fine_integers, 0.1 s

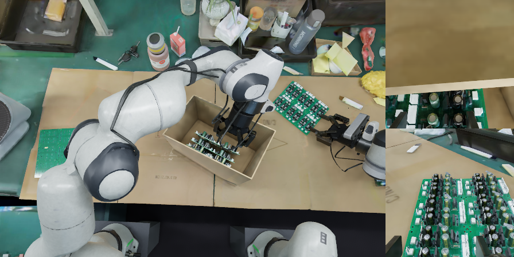R 518 -513 51, 57 65 -50, 75 -66 -1, 78. L 366 -107 204, -54 23 -81, -42 -91 2, 64. Camera 164 7 1073, 28 1 -96, 4 -100 0
51801,-51257,5059,-21933,-9888,-12690,7780,36569,-10743,20387,-28170,6337,9236,6437

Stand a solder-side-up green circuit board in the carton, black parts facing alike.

51773,-51238,5051,-21933,-9898,-12687,7826,36422,-9988,19415,-27954,6611,8950,2349
